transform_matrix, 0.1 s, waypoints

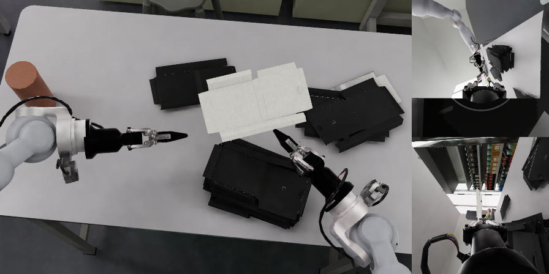R 538 -150 173, 61 78 13, 12 7 -99, 0. L 490 45 204, 25 -96 -14, 29 21 -93, 35. Camera 141 -54 1117, 36 5 -93, 14 -99 0
right matrix: 0.781 0.117 0.614 0.538 -0.623 0.070 0.779 -0.150 0.048 -0.991 0.128 0.173; gripper: 0.000
left matrix: -0.922 0.295 0.250 0.490 -0.193 0.210 -0.958 0.045 -0.335 -0.932 -0.137 0.204; gripper: 0.035

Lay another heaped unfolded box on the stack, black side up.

right matrix: 0.805 0.137 0.577 0.536 -0.590 0.081 0.804 -0.144 0.064 -0.987 0.146 0.175
left matrix: -0.924 0.291 0.250 0.490 -0.194 0.209 -0.959 0.045 -0.331 -0.934 -0.136 0.205
